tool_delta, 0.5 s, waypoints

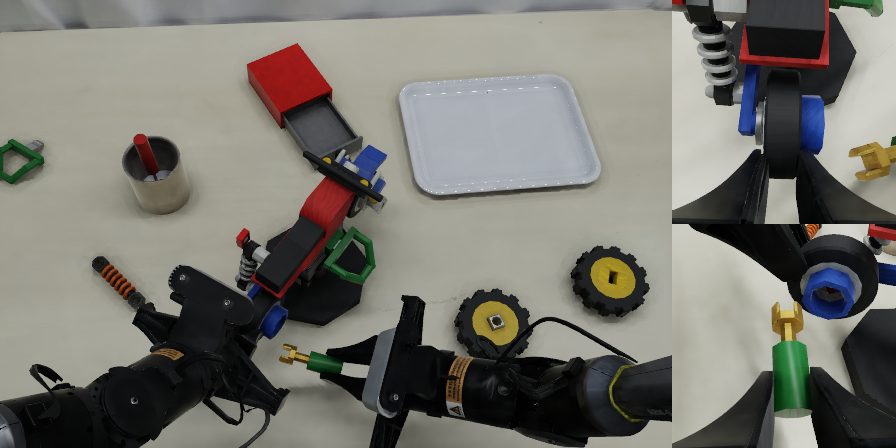R 26 656 182, -81 52 27, 25 -11 96, 19. L -74 644 212, 33 76 56, 85 1 -52, 18. Camera 737, 3 88 47, 100 -4 0

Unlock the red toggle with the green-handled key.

R461494524507489509481 L501502500499500501482
